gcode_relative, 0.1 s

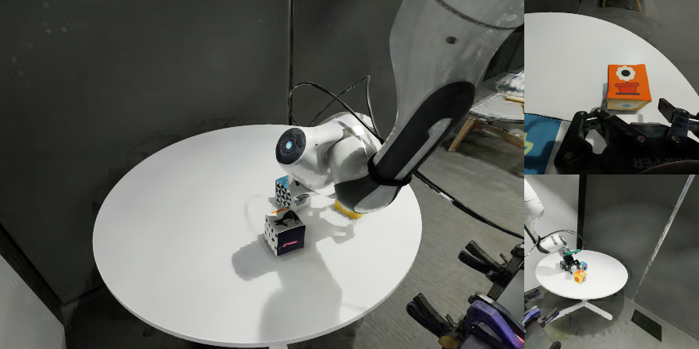R 552 19 73, 9 -69 -72, -99 -13 0, 88. Camera 197 529 549, 69 -45 -56, -57 -82 -5

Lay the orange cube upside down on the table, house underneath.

G91 G1 X0.5 Y-2.2 Z-2.2 A0.0 B0.0 C0.0 S88.2
